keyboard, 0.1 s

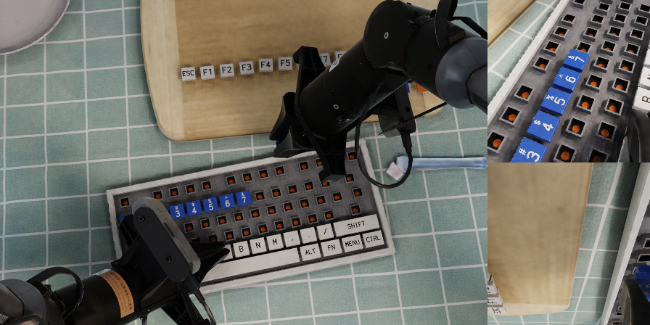R 25 809 303, -49 87 -10, 16 -3 -99, 14. L -53 841 187, 68 58 45, 55 0 -83, 0. Camera 872, -2 94 33, 100 3 0

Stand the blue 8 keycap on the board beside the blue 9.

R> d12 f2 w18 e1 x14
